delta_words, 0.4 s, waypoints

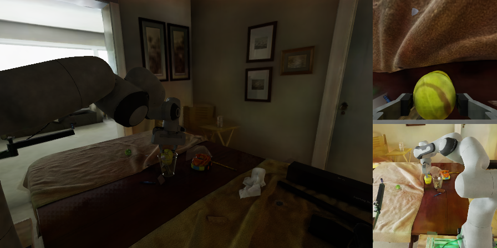R -102 407 906, -11 95 -29, 78 27 57, 58. Camera 480, 0 27 96, 100 0 0

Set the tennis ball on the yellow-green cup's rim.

R up 1 near 1 tipaway 0 open 16
